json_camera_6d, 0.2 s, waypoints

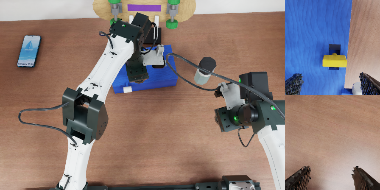R 259 68 741, -7 12 99, 96 -28 10, 47. L -12 -83 862, 13 34 93, 16 92 -36, 66. Camera 891, -1 -37 -93
{"right": {"position": [0.259, 0.068, 0.741], "rotation": [-0.289, -0.952, 0.098, 0.955, -0.279, 0.098], "gripper": 0.047}, "left": {"position": [-0.012, -0.083, 0.862], "rotation": [0.977, -0.201, -0.067, 0.165, 0.919, -0.358], "gripper": 0.066}}

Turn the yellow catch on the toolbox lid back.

{"right": {"position": [0.260, 0.068, 0.742], "rotation": [-0.287, -0.953, 0.093, 0.955, -0.278, 0.100], "gripper": 0.047}, "left": {"position": [-0.043, -0.069, 0.814], "rotation": [0.927, -0.372, -0.043, 0.340, 0.884, -0.321], "gripper": 0.066}}
